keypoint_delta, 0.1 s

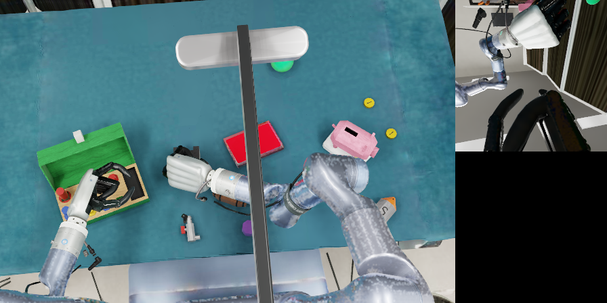R -97 1300 461, -3 86 50, -100 0 -6, 61, tips -13 86 130, -24 136 147, -25 78 85, -39 80 71, -56 81 63. L -205 1156 365, 94 -18 29, -29 0 96, 21, tips 30 94 118, 54 117 139, 40 78 77, 54 79 64, 69 81 54. Camera 1331, 0 94 35, 100 0 0

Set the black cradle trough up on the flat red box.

R500494500455500496546500502i500499500 L498493505504509498504511484t500500500i500500500m500500500
